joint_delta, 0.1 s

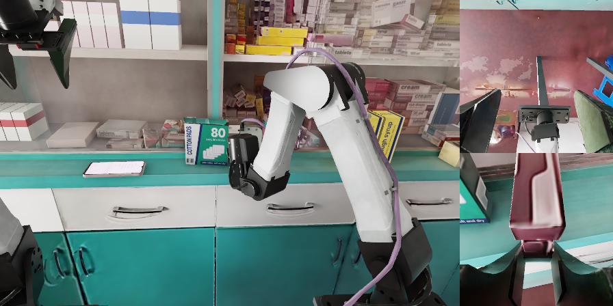R joints 33 128 49 63 42 10, 457 -104 1, 96 -17 -20, -18 -98 1, 28. L joints 12 86 110 -87 6 9, 275 315 293, 45 -1 -89, 2 -100 2, 87. Camera -250 8 406, 89 -8 -44, -7 -100 3

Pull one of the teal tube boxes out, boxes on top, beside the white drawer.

R500502501496499499495
